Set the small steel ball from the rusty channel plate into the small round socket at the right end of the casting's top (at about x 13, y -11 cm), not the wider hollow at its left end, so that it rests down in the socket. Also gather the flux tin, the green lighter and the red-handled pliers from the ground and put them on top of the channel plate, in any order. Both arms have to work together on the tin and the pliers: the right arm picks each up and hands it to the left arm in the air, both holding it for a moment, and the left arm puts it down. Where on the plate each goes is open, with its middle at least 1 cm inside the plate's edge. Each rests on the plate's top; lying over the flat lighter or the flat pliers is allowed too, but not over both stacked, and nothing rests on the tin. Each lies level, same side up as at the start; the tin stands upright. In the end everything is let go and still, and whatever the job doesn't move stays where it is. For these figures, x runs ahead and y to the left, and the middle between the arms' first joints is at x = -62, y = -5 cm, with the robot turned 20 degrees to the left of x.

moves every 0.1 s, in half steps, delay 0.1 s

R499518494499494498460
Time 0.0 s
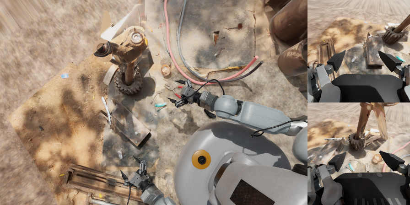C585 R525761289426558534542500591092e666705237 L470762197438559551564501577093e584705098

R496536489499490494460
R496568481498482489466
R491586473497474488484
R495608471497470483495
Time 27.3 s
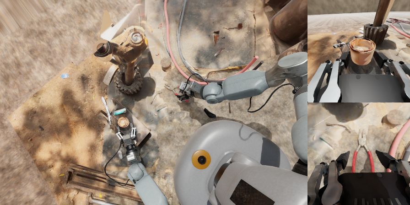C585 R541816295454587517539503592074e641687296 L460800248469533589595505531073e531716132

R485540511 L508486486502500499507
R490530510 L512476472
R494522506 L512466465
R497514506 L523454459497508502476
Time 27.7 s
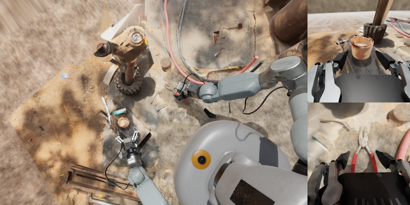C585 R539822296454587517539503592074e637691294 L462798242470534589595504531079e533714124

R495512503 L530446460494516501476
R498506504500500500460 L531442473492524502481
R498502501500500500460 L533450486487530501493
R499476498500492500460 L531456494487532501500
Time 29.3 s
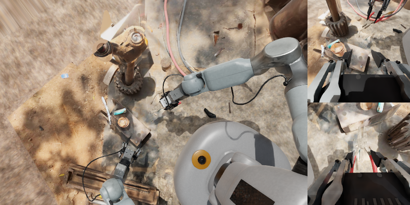C585 R514789266459586471445502584046e620678306 L483778227529567569592500461056e511696106

R416478422499446503490 L505492504
R414488423502448503490 L503494505
R416494422502448503490 L502496503
R434496441502460503490 L502496503
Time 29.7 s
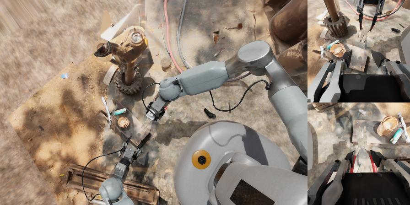C585 R497786246474586455414501551046e595679303 L483777227530567568592500460056e510696106

R449498463501472502490 L502496503
R475502489502488499490 L502496503
R487500498e493506492
R498498504e506506499
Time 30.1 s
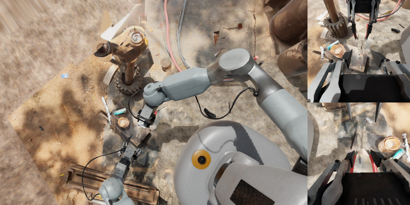C585 R491786242480586454409500541046e583679298 L483776228530567568592500460056e510696106

R497496499
R497496502
R498496501
R498496501
R497496499
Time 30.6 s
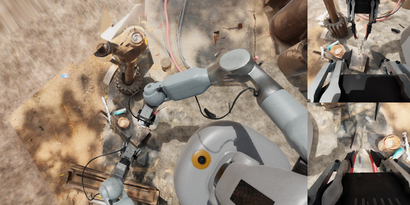C585 R491786242479586453409500541046e583680298 L483776228530567568592500460056e510696106

R497496499
hold
hold
hold
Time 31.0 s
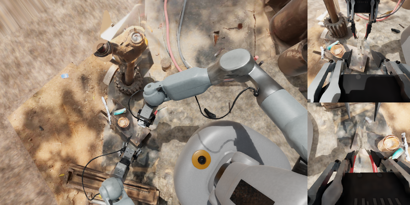C585 R490786242479586453409500541046e583679298 L483776228530567568592500460056e510696107

hold
L506512515
L511524531
L518532540
L514534540
L513530534
